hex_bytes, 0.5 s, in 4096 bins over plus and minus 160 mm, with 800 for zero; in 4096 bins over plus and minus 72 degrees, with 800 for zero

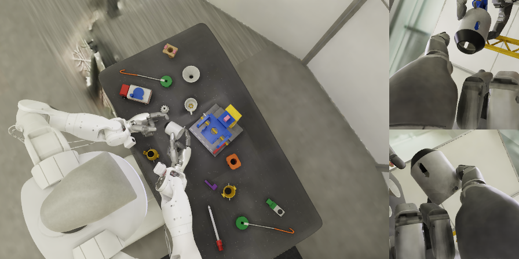R -82 1113 163, -34 -29 89, -47 -77 -43, 53, tips -53 -66 198, -51 -130 198, -23 -77 97, -4 -81 91, 15 -88 82. L -149 1138 197, 85 -38 -37, 53 60 60, 75, tips -54 56 200, -53 145 199, -21 75 100, -1 76 94, 18 83 84. Camera 1322, 0 99 16, 100 0 0

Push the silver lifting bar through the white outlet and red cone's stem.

8727B36138C4A43623E6480080080080080080080080080080080080080080080082782B76A7D5A659C85D881E8478008187C5805800800800800800800800800800
